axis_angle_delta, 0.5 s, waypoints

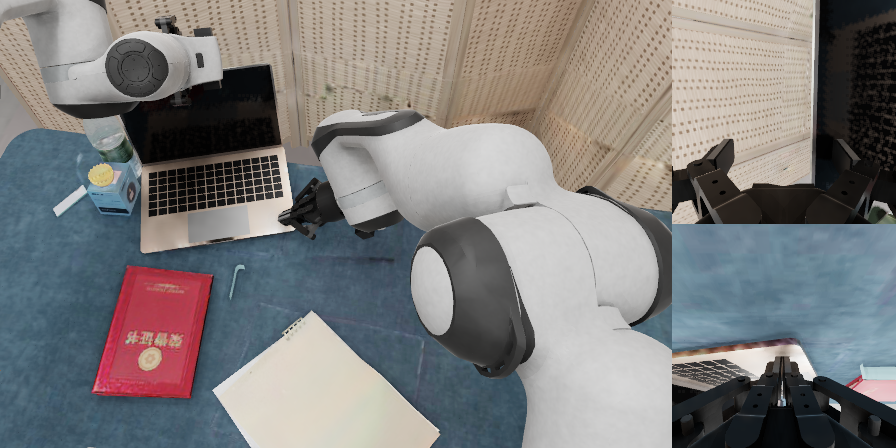R 573 115 32, 0 75 -66, -100 -1 0, 1. L 754 327 233, 73 21 -65, -63 -18 -76, 85. Camera 70 -45 903, 50 7 -87, 13 -99 0

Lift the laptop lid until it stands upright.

right position: 0.4 0.4 -1.4; rotation: -0.51 0.00 -0.86 1.7; gripper: 0.0
left position: 1.3 -0.5 -1.1; rotation: -0.40 0.92 0.01 0.7
